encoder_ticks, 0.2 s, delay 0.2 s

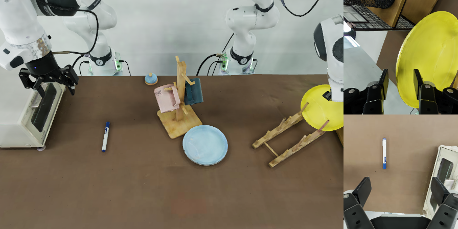R joints 5 -2 -3 -100 1 100 -2, 558 -374 315, 3 1 -100, 7 -100 -1, 88. L joints 1 6 3 -104 35 93 -28, 504 598 248, -29 54 -79, 37 -70 -62, 38. Camera 1066 -35 892, -59 2 -81, 3 100 1
2109,2026,2010,911,2062,3181,2028,88,2054,2120,2087,861,2442,3104,1726,38

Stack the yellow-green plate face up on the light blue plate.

2109,2026,2010,911,2062,3181,2028,88,2054,2118,2087,861,2444,3105,1726,0
